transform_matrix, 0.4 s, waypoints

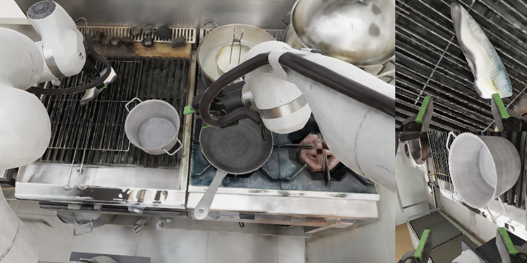R 436 48 248, 0 83 -56, -3 -56 -83, 73. L 635 409 137, 14 -1 -99, 81 57 11, 69. Camera 71 -7 928, 43 6 -90, 7 -100 -3
right matrix: 1.000 -0.027 0.002 0.436 -0.016 -0.561 0.827 0.048 -0.022 -0.827 -0.562 0.248; gripper: 0.073
left matrix: -0.565 0.813 0.138 0.635 0.820 0.572 -0.009 0.409 -0.086 0.108 -0.990 0.137; gripper: 0.069

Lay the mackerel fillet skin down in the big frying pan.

right matrix: 1.000 -0.001 -0.002 0.439 0.002 -0.256 0.967 0.061 -0.002 -0.967 -0.256 0.271; gripper: 0.072
left matrix: -0.799 0.596 0.081 0.666 0.598 0.801 0.009 0.432 -0.059 0.055 -0.997 0.105; gripper: 0.070
